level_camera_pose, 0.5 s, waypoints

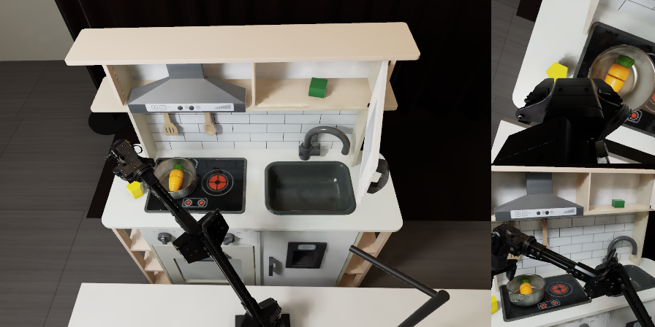R -305 723 545, -9 95 31, 95 -1 31, 49. Camera 831, -3 79 62, 100 4 0
R424681386491595531595499531049

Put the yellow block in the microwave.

R418684385487595529591499542050
